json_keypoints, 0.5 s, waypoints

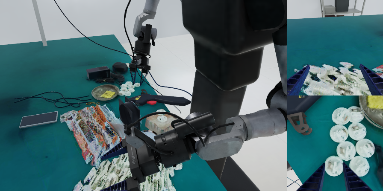R 154 -424 12, 29 40 -87, 81 -59 0, 37. L 442 210 125, 95 -16 -28, -17 -99 1, 103. Camera 465 609 611, -27 -80 -53, -95 32 0
{"right": {"points": [118.4, -472.6, 115.6, 130.7, -407.1, 11.8, 176.8, -441.0, 11.7]}, "left": {"points": [328.5, 229.2, 158.8, 431.8, 148.9, 126.0, 452.2, 270.6, 124.3]}}

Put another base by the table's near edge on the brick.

{"right": {"points": [107.5, -447.5, 187.8, 117.4, -375.0, 89.4, 161.8, -398.5, 89.3]}}
